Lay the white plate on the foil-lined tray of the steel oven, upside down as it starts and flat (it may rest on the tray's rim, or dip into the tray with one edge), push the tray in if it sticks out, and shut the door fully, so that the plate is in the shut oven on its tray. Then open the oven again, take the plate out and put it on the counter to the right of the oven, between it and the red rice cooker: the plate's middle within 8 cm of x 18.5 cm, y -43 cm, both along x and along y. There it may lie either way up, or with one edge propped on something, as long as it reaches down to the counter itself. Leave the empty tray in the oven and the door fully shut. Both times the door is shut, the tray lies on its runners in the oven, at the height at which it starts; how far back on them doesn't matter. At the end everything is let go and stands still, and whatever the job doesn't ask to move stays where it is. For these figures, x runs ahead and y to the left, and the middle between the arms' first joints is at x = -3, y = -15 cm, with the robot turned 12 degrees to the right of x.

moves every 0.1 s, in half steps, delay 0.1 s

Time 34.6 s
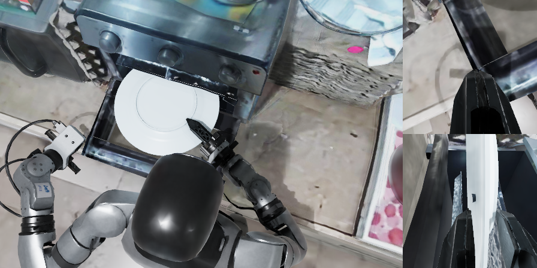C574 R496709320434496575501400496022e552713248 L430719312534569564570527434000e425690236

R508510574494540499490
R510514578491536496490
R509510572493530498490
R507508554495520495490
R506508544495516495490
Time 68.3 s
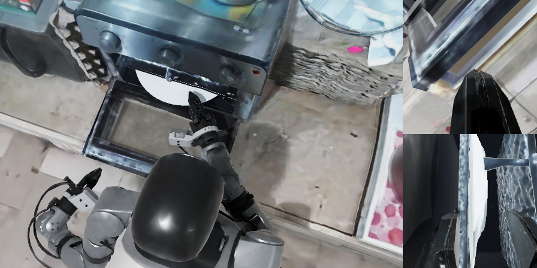C574 R498711335465508593502400509043e536717253 L436739295555526579555560442000e441710239

R508506543497506503500
R508508535497506503500
R507508529
R508506525
R505504521
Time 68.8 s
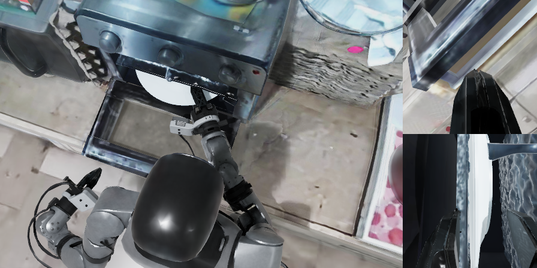C574 R499712342468508594503401510043e535715259 L436739295555526579555560442000e441710239

R503502520499502502500
R502502518
R502502518
R504500516500502500500
R500498510
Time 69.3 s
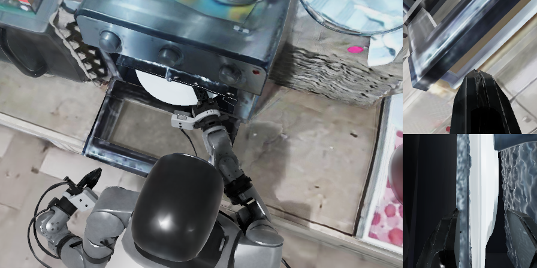C574 R500712346469509595503401510043e535714261 L436739295555526579555560442000e441710239

R499500504
hold
hold
hold
hold
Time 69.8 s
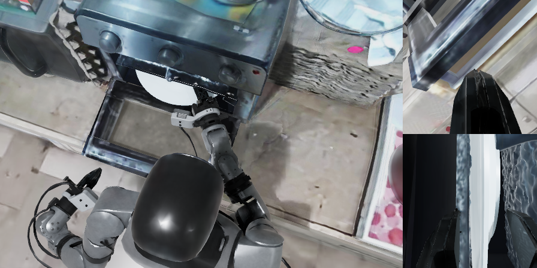C574 R500713346469509595503401510043e534714262 L436739295555526579555560442000e441710239

hold
hold
R500498500500500500460
R500498500500500500460
R500500500498500500471
R500500500498500500480
